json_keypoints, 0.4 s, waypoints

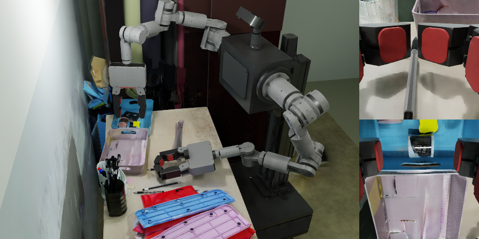R 524 -284 126, 0 0 -100, -92 38 0, 106. L 516 69 49, 93 -29 -21, -31 -95 -6, 1. Camera 874 1408 1261, -29 -77 -56, -94 35 0
{"right": {"points": [523.3, -283.5, 246.2, 582.0, -307.9, 126.5, 465.6, -259.5, 125.9]}, "left": {"points": [404.2, 104.4, 73.3, 513.0, 59.0, 48.0, 519.6, 79.4, 49.2]}}

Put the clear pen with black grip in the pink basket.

{"right": {"points": [523.4, -283.6, 246.2, 581.8, -308.0, 126.5, 466.0, -259.6, 125.9]}, "left": {"points": [400.7, 103.3, 134.1, 509.9, 58.0, 111.5, 516.2, 77.0, 112.7]}}
